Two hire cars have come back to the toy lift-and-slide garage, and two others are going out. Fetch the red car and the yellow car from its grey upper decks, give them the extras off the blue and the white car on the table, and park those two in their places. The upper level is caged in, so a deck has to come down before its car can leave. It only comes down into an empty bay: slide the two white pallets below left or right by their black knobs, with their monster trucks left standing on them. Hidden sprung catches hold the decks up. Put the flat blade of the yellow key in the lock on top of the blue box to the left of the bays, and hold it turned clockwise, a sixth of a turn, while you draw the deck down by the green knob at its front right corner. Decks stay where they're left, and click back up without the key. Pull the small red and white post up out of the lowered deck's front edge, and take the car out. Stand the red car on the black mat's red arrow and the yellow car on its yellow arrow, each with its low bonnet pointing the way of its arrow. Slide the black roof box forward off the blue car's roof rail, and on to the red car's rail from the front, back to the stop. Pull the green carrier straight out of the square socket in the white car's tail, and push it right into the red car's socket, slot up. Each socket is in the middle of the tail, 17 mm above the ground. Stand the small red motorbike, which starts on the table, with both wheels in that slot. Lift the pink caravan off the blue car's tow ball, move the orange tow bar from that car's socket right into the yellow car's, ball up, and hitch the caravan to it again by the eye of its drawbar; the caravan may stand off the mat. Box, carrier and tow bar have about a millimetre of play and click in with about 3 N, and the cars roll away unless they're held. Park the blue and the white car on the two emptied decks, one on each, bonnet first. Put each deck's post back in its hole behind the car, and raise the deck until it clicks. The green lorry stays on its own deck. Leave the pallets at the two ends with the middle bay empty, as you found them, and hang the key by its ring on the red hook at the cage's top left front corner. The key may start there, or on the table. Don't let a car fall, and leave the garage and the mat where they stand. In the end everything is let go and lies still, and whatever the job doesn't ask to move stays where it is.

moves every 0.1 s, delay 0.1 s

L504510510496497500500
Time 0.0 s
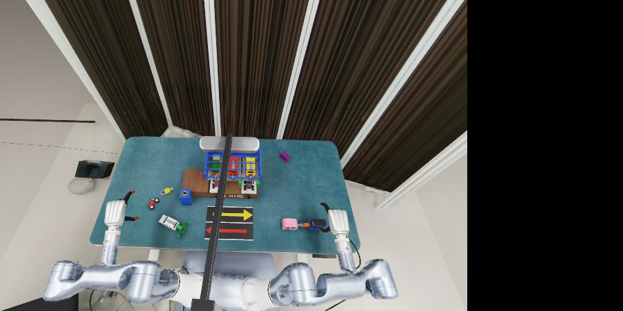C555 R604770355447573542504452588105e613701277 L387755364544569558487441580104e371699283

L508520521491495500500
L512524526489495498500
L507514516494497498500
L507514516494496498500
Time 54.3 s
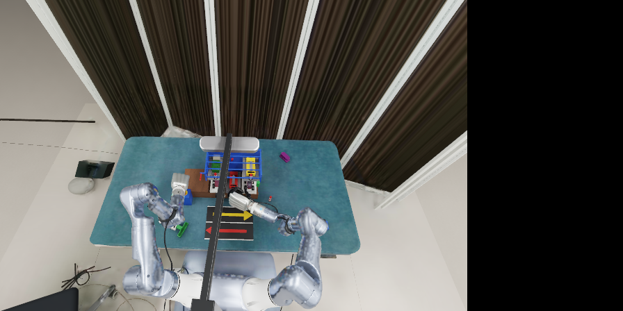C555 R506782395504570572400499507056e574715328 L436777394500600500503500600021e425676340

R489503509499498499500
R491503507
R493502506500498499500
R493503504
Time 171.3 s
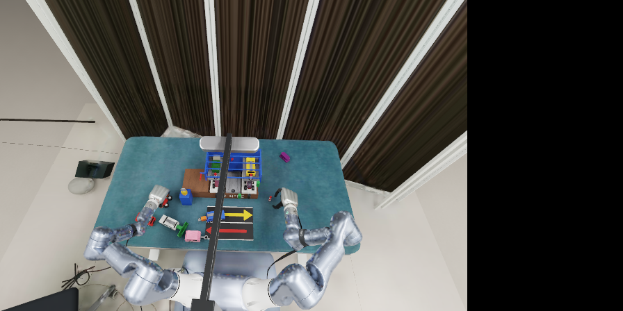C555 R552780380428567519526499597046e597699316 L404809393501600500528500596050e382712313

hold
hold
L499500499500500500522
L499500499500500500522
L500500499500500500511
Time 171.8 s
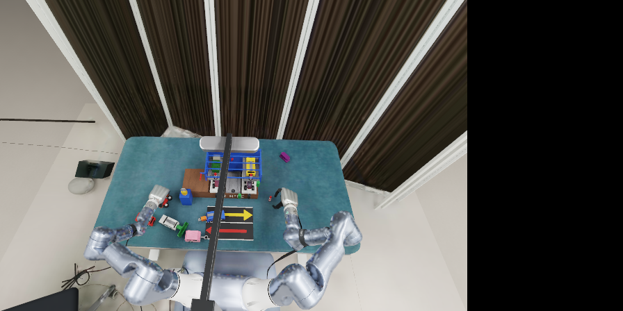C555 R552780380428567519526499597046e597699316 L404809393501600500528500596055e383712313

L500501499499500500505
L499501499
hold
hold
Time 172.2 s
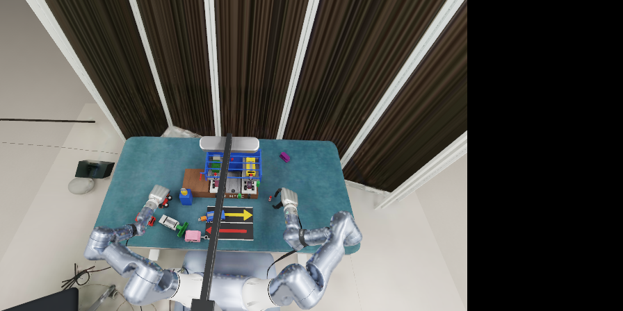C555 R552780380428567519526499597046e597699316 L404809393501600500528500596060e382712313

L500487500500500500508
L500474500500500500508
L499475501499500492506
L499482502497500485500
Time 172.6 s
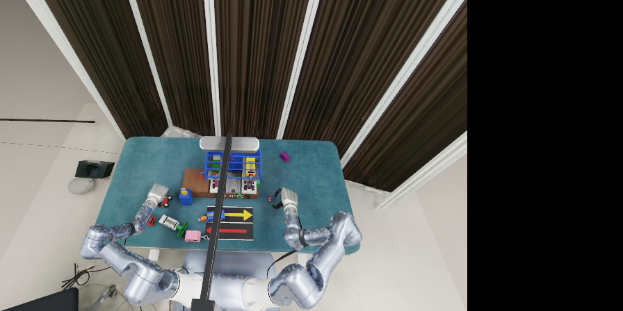C555 R552780380428567519526499597046e597699316 L404803392504600499528500596064e381707313

L494492499495502486500
L496497499496502486500
L495500498496504487500
L499500499496504485500
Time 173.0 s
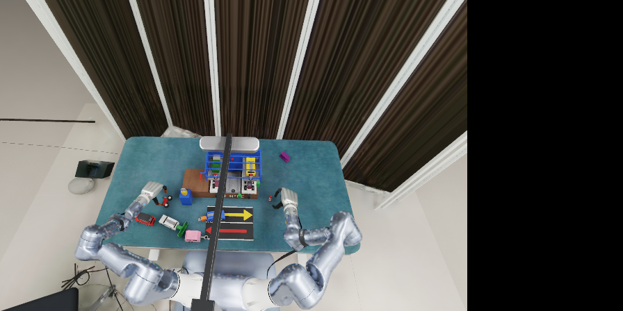C555 R552780380428567519526499597046e597699316 L403799393531595492526500597065e380705312

L501504499498504491500
L503508498499503495500
L503509499498502495500
L501508500499501496500
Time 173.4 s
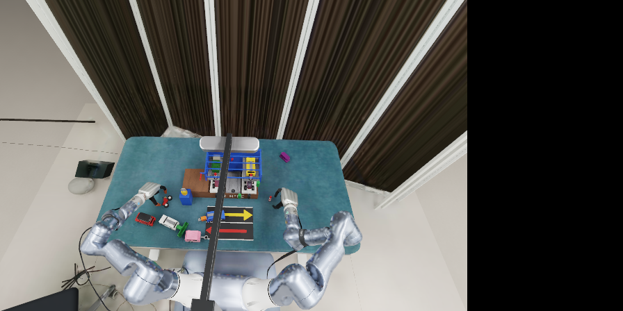C555 R552780380428567519526499597046e597699316 L402801393544589487528500596065e383708316

L502508499499501496500
L502505498499501497500
L501502499
L502500500
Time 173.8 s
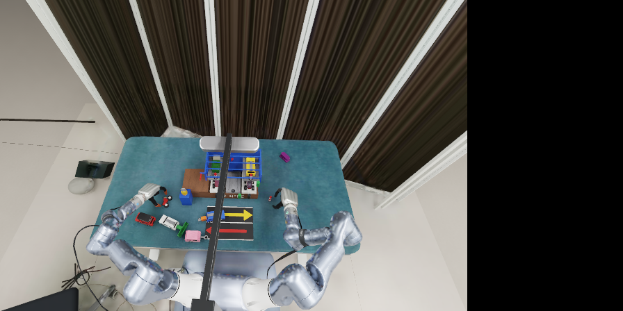C555 R552780380428567519526499597046e597699316 L402803393548587486529500596065e386713317

hold
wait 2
L501506499
L501512499
L502513499
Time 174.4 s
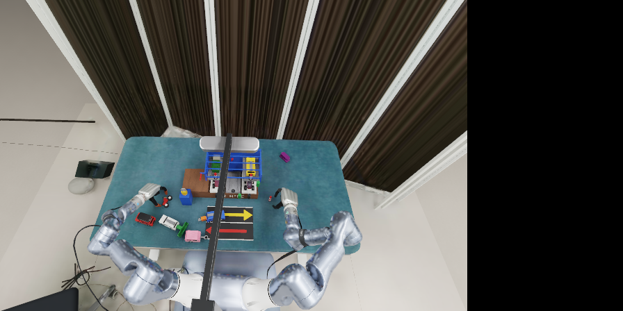C555 R552780380428567519526499597046e597699316 L403804393548587486529500596065e387715317

L501510499
L501507499
L501505499
L500504499
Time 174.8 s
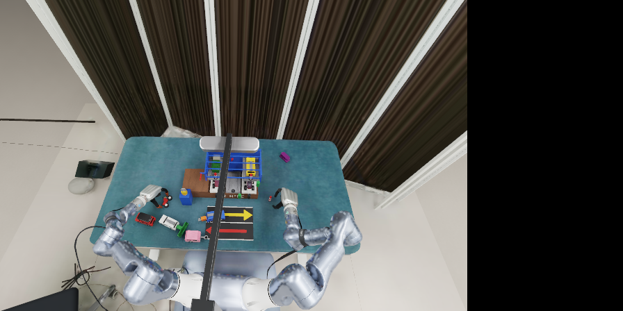C555 R552780380428567519526499597046e597699316 L403808393548587485529500596065e389719317

L499503500
L500502499500500499468
L500501499500500500468
L500501499500500500487
